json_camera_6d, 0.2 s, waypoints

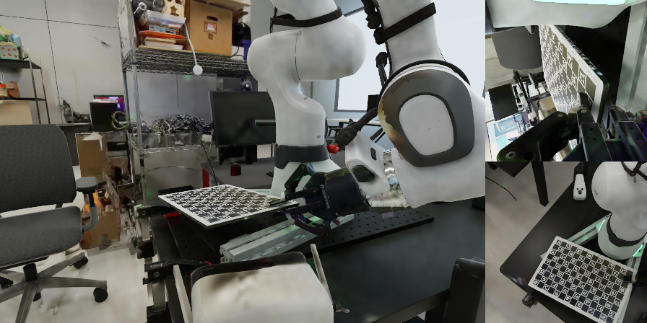R 71 88 512, -73 30 62, 24 96 -18, 17. Camera 273, 0 -98 -21
{"arm": {"position": [0.071, 0.088, 0.512], "rotation": [0.645, -0.017, 0.764, 0.237, 0.955, -0.178], "gripper": 0.017}}

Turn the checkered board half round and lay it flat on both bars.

{"arm": {"position": [0.080, 0.104, 0.503], "rotation": [0.663, 0.024, 0.748, 0.242, 0.939, -0.244], "gripper": 0.000}}
